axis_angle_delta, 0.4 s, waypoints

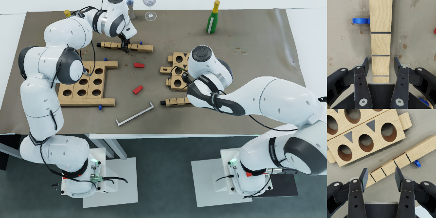R 325 -155 113, 15 -4 -99, -47 -88 -4, 51. L 640 199 14, 0 0 -100, -99 11 0, 52. Camera -228 -16 1160, 39 1 -92, -1 -100 -2

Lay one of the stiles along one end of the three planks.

right position: -2.0 -1.0 -1.5; rotation: 0.12 0.12 -0.99 48.5; gripper: 5.1
left position: 0.0 0.0 0.2; rotation: 0.54 0.59 -0.59 0.6; gripper: 5.2
